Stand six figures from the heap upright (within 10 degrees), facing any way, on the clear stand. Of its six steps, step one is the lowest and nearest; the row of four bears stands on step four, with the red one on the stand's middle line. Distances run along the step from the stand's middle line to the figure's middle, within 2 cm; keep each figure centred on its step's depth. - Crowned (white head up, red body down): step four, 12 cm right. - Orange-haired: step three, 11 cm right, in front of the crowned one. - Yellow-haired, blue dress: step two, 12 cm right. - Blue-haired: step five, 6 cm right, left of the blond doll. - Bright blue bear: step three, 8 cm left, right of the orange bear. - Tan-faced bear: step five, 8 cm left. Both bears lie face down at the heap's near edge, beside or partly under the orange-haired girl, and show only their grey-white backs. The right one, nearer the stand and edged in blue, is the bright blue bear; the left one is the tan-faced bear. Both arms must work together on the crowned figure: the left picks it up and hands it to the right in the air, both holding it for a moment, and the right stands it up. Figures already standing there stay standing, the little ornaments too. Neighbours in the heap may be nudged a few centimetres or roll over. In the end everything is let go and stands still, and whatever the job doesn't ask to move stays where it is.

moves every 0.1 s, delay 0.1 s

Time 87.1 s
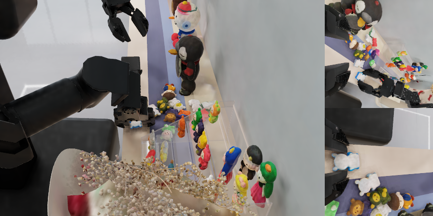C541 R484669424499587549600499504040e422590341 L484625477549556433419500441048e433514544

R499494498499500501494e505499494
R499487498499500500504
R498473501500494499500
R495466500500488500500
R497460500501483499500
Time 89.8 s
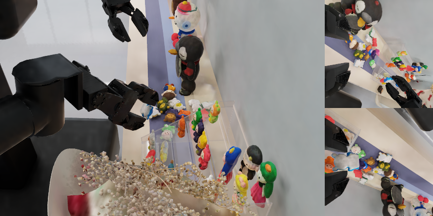C541 R496639404547571553551429550040e419570303 L484625477549556433419500441048e433514544

R508496484491499484500
R509497485490499485500
R509499484488499486500
R510501484486498488500
R510501485485498489500
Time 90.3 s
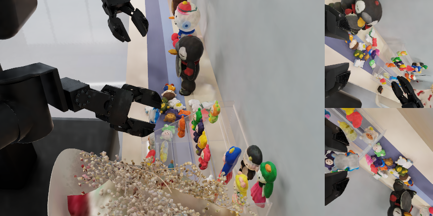C541 R502636396565563542528429564040e417568301 L484625477549556433419500441048e433514544

R513501486485498488500
R514502487485498489500
R514504488484498490500
R515505490483497491500
R513507492483496492500
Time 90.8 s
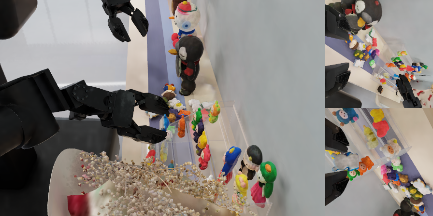C541 R508636390576558527511446583040e418570303 L484625477549556433419500441048e433514544

R513507492483496492500
R511508494483496492500
R510509496483495493500
R508510498483494494500
R507509499483495494500
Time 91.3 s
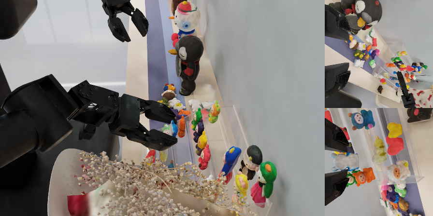C541 R514639387583553517498473596040e422573306 L484625477549556433419500441048e433514544

R504506500489497496500
R502506501490496497500
R503507499487495496500
R503506500490496496500
R503506500496498498500
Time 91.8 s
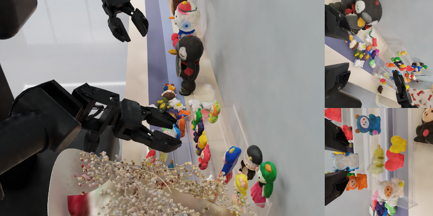C541 R516642386586550512488496599040e425575308 L484625477549556433419500441048e433514544

R503507500
R503504500
R502501501
hold
hold
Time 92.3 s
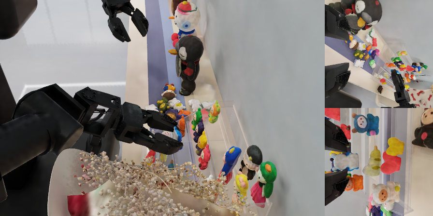C541 R516644386586549512487498599040e426576309 L484625477549556433419500441048e433514544

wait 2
R501503500
R501506500
R501506500
R500505500
R500505500
R500506500
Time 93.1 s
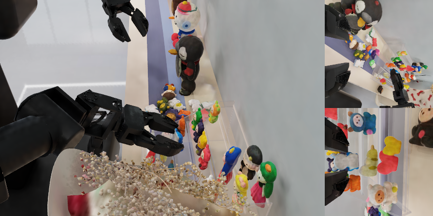C541 R517646387586549512487498599040e426577310 L484625477549556433419500441048e433514544

R499507500
R499507500
R500500500
R500500500500500500500
hold
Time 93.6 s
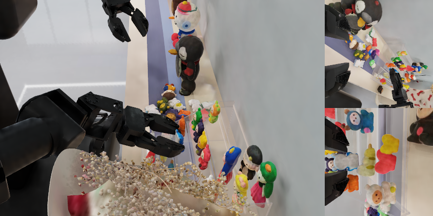C541 R517648387587548512487497599040e426577311 L484625477549556433419500441048e433514544

hold
hold
hold
R499501500500500500514
R500501500500500500513
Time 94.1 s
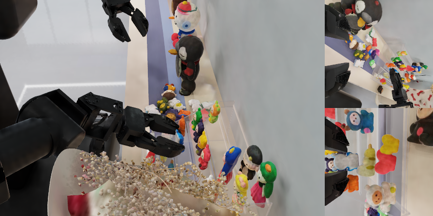C541 R517648387587548512487497599041e426577312 L484625477549556433419500441048e433514544

R500500500500500500511
R500500500500500500505
hold
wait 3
R494494499
R488489498
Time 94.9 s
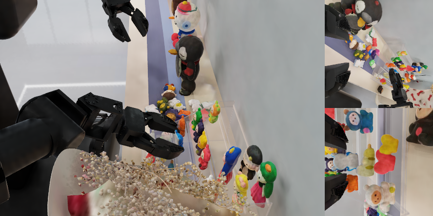C541 R517647387587548512487497599052e426577311 L484625477549556433419500441048e433514544

R483486500501500501500
R482486502501501502500
R483486507505505508500
R484487512509508513500
R488485517510509513500
